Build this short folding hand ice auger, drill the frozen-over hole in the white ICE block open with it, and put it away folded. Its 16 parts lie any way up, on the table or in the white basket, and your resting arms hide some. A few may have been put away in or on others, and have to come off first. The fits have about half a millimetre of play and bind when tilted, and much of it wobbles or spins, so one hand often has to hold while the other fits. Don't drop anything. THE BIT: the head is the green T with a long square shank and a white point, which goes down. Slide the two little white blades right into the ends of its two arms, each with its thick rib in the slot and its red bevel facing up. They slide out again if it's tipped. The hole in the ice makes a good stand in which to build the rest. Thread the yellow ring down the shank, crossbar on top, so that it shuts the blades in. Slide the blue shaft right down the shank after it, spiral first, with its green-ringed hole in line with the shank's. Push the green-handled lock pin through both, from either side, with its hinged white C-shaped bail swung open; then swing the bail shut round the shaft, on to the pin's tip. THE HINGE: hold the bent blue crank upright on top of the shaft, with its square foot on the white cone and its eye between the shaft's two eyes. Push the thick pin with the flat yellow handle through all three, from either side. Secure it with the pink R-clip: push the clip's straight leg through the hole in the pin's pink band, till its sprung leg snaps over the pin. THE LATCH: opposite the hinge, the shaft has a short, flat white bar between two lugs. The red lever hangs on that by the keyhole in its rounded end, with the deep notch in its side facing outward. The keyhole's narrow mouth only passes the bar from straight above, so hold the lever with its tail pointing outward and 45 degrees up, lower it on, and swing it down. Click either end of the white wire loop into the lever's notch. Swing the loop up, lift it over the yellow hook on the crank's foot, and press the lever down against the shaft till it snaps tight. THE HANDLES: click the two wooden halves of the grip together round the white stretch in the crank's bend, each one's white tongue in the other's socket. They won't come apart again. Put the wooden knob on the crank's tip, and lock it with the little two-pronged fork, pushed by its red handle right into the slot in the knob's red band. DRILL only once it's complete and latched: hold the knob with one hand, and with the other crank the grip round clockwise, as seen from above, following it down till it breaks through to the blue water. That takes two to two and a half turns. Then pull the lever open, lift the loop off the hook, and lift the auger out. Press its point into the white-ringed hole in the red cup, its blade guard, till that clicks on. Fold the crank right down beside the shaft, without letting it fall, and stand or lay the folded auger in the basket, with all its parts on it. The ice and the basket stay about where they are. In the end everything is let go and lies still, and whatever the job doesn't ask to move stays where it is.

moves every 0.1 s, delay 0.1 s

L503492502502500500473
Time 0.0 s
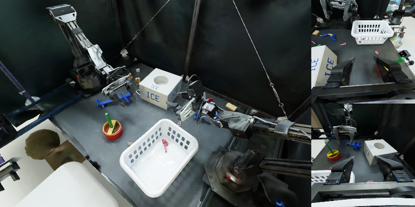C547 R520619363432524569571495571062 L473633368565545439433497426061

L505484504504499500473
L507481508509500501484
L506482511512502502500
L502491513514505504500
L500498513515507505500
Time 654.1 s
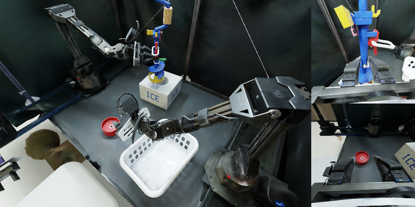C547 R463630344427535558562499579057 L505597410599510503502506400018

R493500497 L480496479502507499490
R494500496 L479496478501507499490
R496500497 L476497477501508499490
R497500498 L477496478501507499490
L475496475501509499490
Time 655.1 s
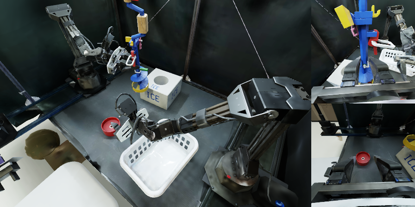C547 R461630343426535558561499579057 L484596388598509480479508403018

L473499473501509499490
L472500472500510499490
L475500475500509499490
L474503474500509499490
L473505474500509499490
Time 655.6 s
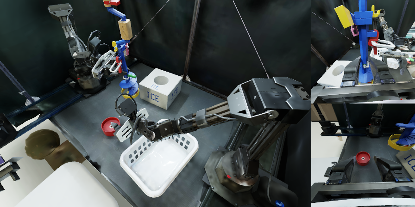C547 R461630343426535558561499579057 L473596377594508467466509406018

L476505477500508499490
L475509475500509500490
L475514473500509500490
L480514478501507500490
L479517477501508499490
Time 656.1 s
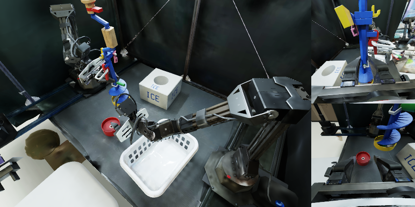C547 R461630343426535558561499579057 L462599367590508456456506411018

L477519475501508499490
L483516481501506499490
L482518481501507499490
L483520482500507500490
L488516487501505500490
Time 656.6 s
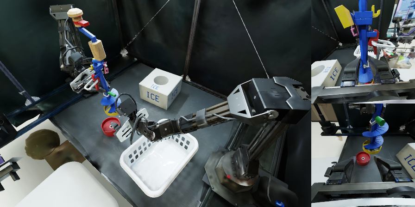C547 R461630343426535558561499579057 L455605359585507448448505415018

L487517487501505499490
L489519489501504499490
L491517490501503499490
L493515493501503500490
L495515495
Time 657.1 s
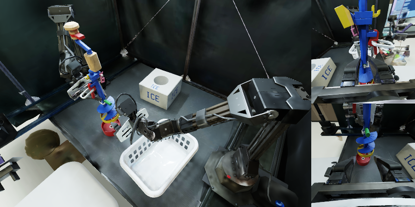C547 R461630343426535558561499579057 L450612355582507444443504418018

L496515497500502500490
L497511497
L497509498
L498510499500501500490
L498511499
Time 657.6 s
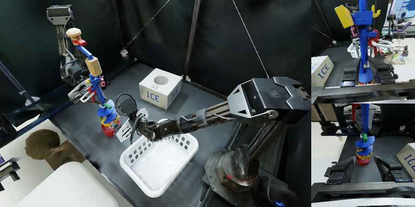C547 R461630343426535558561499579057 L450616354582507443443502418018

L498509499
L499508500500501500490
L499508500
L499506500
L500505500
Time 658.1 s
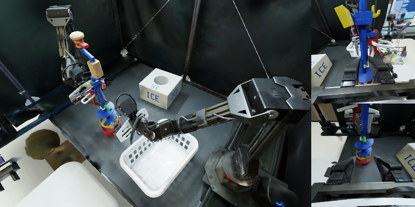C547 R461630343426535558561499579057 L449619354581507442442500418018

L499504500
L499504500
L499503500
L500503500
L500502501
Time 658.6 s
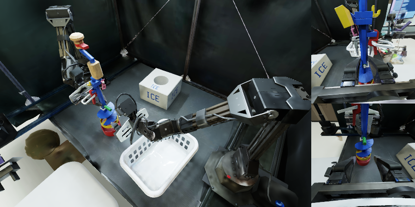C547 R461630343426535558561499579057 L449619354581507442442500419018

hold
hold
hold
hold
hold
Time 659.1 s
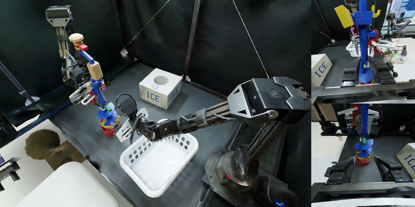C547 R461630343426535558561499579057 L449620354581508442442501419018

hold
hold
hold
hold
hold
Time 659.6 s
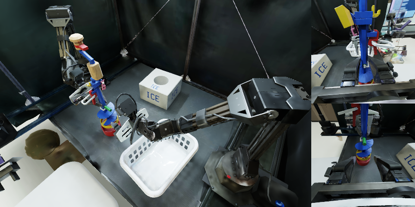C547 R461630343426535558561499579057 L449620354581508442442501419018

hold
hold
hold
hold
hold
hold
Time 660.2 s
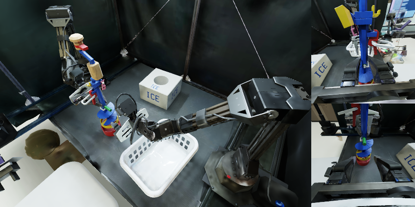C547 R461630343426535558561499579057 L449620354581508442442501419018

hold
hold
hold
hold
hold
hold
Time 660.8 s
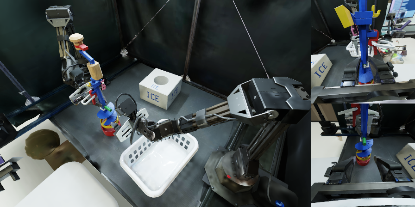C547 R461630343426535558561499579057 L449620354581508442442501419018

hold
hold
hold
hold
hold
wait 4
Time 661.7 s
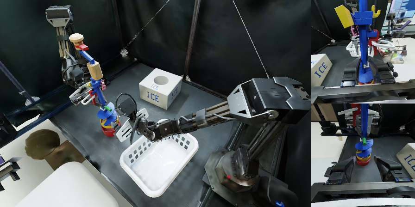C547 R461630343426535558561499579057 L449620354581508442442501419018

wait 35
L500502499500500501490
L500504499
L500505498500500502490
L500506498
L500506498
L500506498
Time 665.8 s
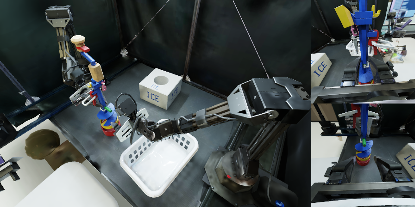C547 R461630343426535558561499579057 L449621354581509442442500419018

L500505499
L500505499
L500505499
L500505500
L500504500
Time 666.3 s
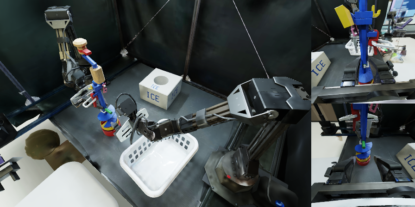C547 R461630343426535558561499579057 L449623353581509442442499419018

L500502500
hold
hold
hold
hold
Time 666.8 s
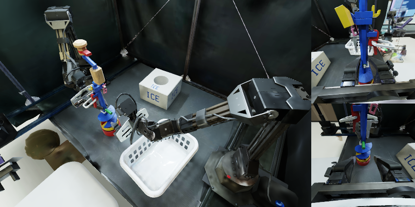C547 R461630343426535558561499579057 L449624353581509442442500419018

hold
hold
hold
hold
hold
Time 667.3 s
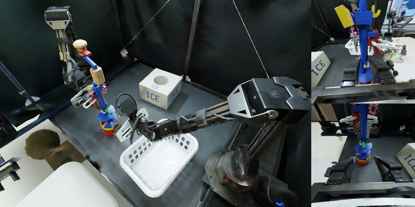C547 R461630343426535558561499579057 L449624353581509442442500419018

hold
hold
hold
hold
hold
hold
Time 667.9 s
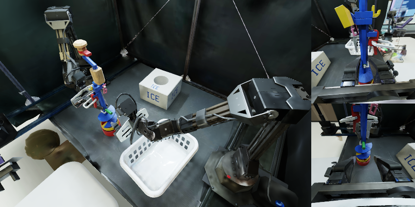C547 R461630343426535558561499579057 L449624353581509442442500419018

hold
hold
hold
hold
hold
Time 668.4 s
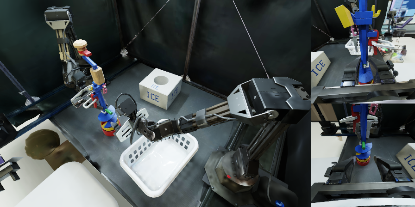C547 R461630343426535558561499579057 L449624353581509442442500419018

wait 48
L500501501
L500502501
L500505501
L500507502
L501508502
L500508502
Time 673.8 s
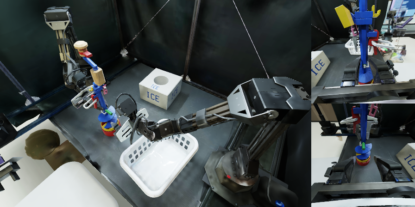C547 R461630343426535558561499579057 L449625353581509442442499419018

L500509502
L500510502
L500510502
L500510502
L500510502
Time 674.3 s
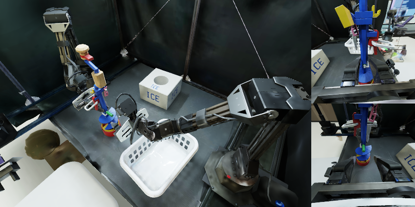C547 R461630343426535558561499579057 L449628353581508442442499419018

L500512502
L499512502
L500500500500500500490
L500500500
hold
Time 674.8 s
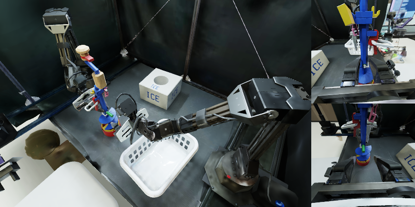C547 R461630343426535558561499579057 L450628353581506442442499419018

hold
hold
hold
hold
hold
hold
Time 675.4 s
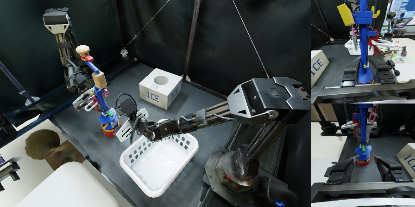C547 R461630343426535558561499579057 L450628353581506442442499419018

hold
hold
hold
hold
hold
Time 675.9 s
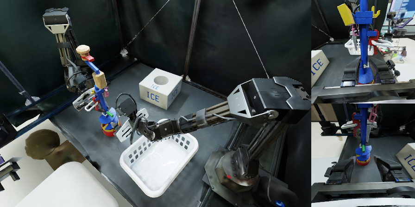C547 R461630343426535558561499579057 L450628353581506442442499419018

hold
hold
hold
hold
hold
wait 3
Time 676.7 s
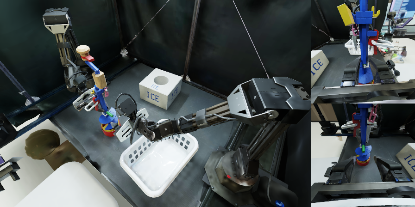C547 R461630343426535558561499579057 L450628353581506442442499419018

hold
hold
hold
hold
hold
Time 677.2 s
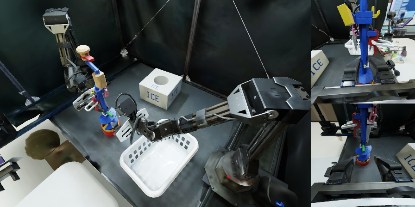C547 R461630343426535558561499579057 L450628353581506442442499419018

hold
hold
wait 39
R500487500503500503500
R500474501507500506500
R501457500511500511500
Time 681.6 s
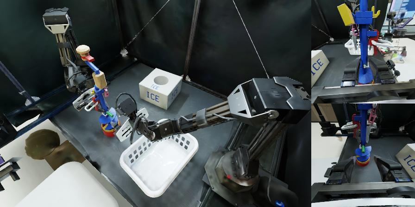C547 R461628344426533558561499579057 L450628353581506442442499419018

R502448498514500514500
R505445496515501516500
R506445496515501516500
R507447494514500516500
R508449494513500517500
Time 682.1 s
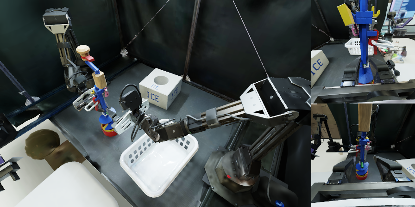C547 R462605343423503563563496577057 L450628353581506442442499419018

R508452492513500517500
R508455492513500517500
R505464493512499517500
R502470495512498517500
R496490500508498511500
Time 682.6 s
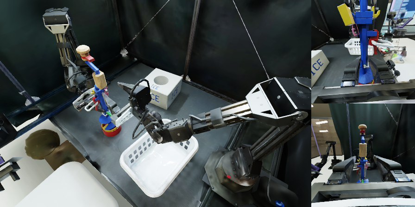C547 R465585341426470560564499577057 L450628353581506442442499419018

R492503505505499506500
R491508509503499503500
R493507508502500502500
R493502507
R493498507
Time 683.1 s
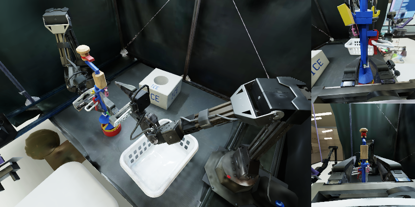C547 R462586342428460557562499578057 L450628353581506442442499419018

R493496507
R493497508
R493497508
R495498506
R497498505
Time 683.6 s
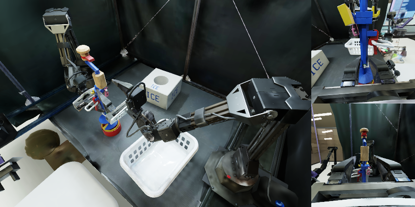C547 R460584343428460557562499578057 L450628353581506442442499419018

R499499504
R499500503
R499500503
R499500503
R499500503
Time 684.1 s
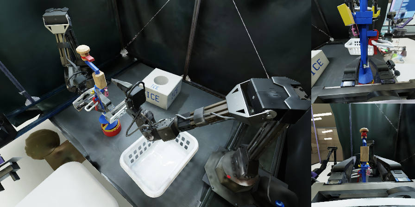C547 R459584344428460557562499578057 L450628353581506442442499419018

hold
hold
hold
hold
hold
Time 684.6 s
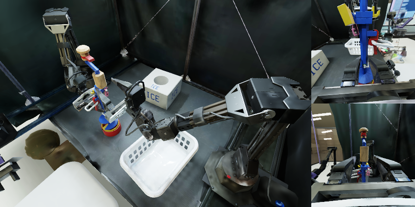C547 R459584345428460557562499578057 L450628353581506442442499419018

hold
hold
hold
hold
hold
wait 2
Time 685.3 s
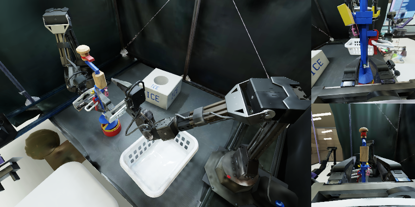C547 R459584345428460557562499578057 L450628353581506442442499419018

hold
hold
hold
hold
hold
hold
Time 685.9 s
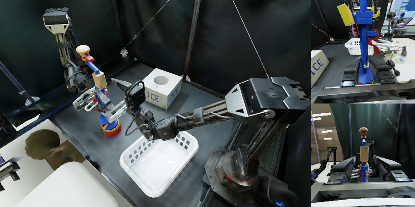C547 R459584345428460557562499578057 L450628353581506442442499419018

hold
hold
hold
hold
hold
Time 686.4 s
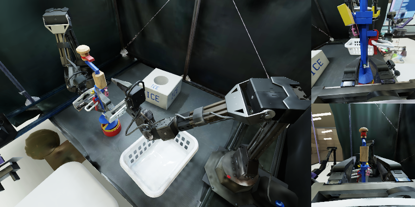C547 R459584345428460557562499578057 L450628353581506442442499419018

hold
hold
hold
hold
hold
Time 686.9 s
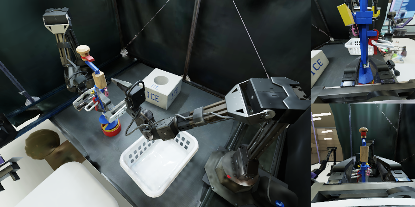C547 R459584345428460557562499578057 L450628353581506442442499419018

hold
hold
hold
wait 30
R496499501501499503500
R493499503503497505500
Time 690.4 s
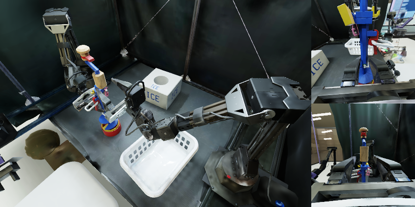C547 R459584345428459557562499578057 L450628353581506442442499419018

R491498505503498504500
R492497505
R492496504
R493496503
R493496504
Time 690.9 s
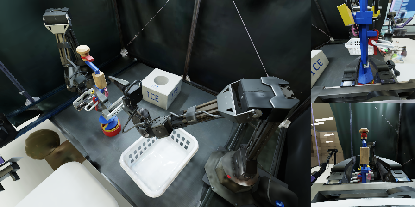C547 R456583347429455554561500579057 L450628353581506442442499419018

R493496504
R494498503
R496498501
hold
hold
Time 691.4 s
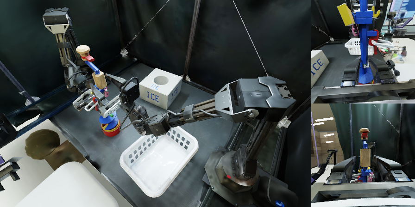C547 R454582348429455554561500579057 L450628353581506442442499419018

hold
hold
hold
hold
R500500500500500500460
R500500500500500500460
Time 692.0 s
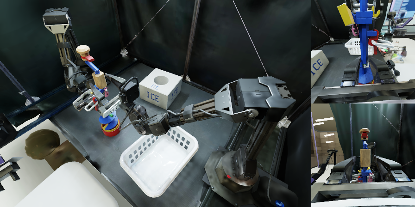C547 R453582348429455554561500580050 L450628353581506442442499419018

R501500500500500500460
R500500500500500500471
R500500500500500500471
R500500499500500500471
hold
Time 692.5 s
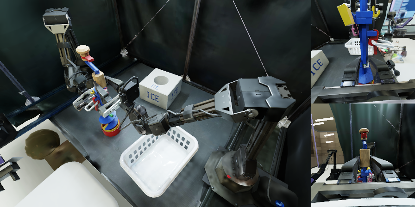C547 R454582348429455554561500579030 L450628353581506442442499419018

hold
hold
hold
hold
hold
hold
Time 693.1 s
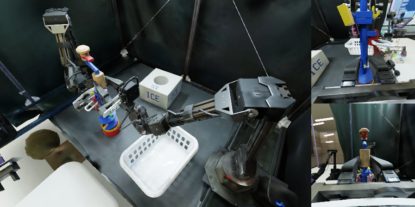C547 R454582348429455554561500579030 L450628353581506442442499419018

hold
hold
hold
hold
hold
hold
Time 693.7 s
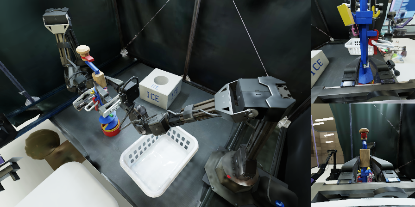C547 R454582348429455554561500579030 L450628353581506442442499419018

hold
hold
hold
hold
hold
hold
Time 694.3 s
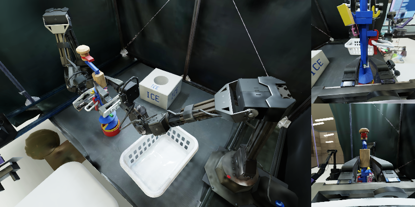C547 R454582348429455554561500579030 L450628353581506442442499419018

hold
hold
hold
hold
hold
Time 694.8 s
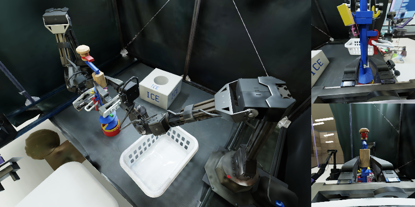C547 R454582348429455554561500579030 L450628353581506442442499419018

hold
hold
hold
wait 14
R501500501498500502490
R503499503495499504490
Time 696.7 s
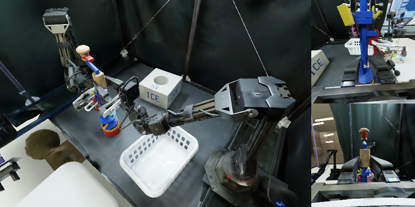C547 R454582348429455555561500579030 L450628353581506442442499419018

R505498506491499507490
R506498508488499509490
R508497510485500511490
R508498511483500513490
R509498511482500514490
